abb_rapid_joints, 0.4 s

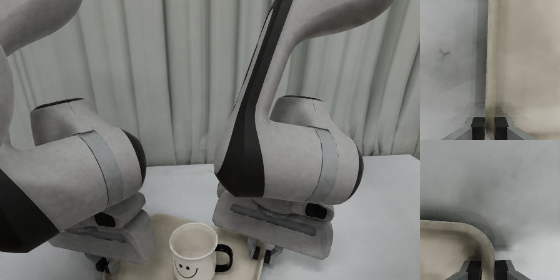R joints -3 33 32 -162 27 188 65, 249 -79 30, -15 18 -97, -39 -92 -11, 11. L joints 18 34 -35 -164 -56 196 110, 248 196 32, -10 -9 -99, -39 -91 12, 8. Camera -93 44 421, 90 -7 -42, -8 -100 0
T_ROB_R: MoveAbsJ [-3.3,33.1,32.0,-162.0,27.2,188.4,65.0], vmax, fine, tool0;
T_ROB_R: g_MoveTo 11.1;
T_ROB_L: MoveAbsJ [18.2,34.3,-35.0,-164.2,-55.6,195.5,109.7], vmax, fine, tool0;
T_ROB_L: g_MoveTo 8.3;

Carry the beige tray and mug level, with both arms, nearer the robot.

T_ROB_R: MoveAbsJ [-2.6,36.3,31.0,-160.8,26.6,190.4,64.3], vmax, fine, tool0;
T_ROB_R: g_MoveTo 0.0;
T_ROB_L: MoveAbsJ [19.5,38.2,-35.3,-163.2,-54.4,199.0,110.6], vmax, fine, tool0;
T_ROB_L: g_MoveTo 0.0;
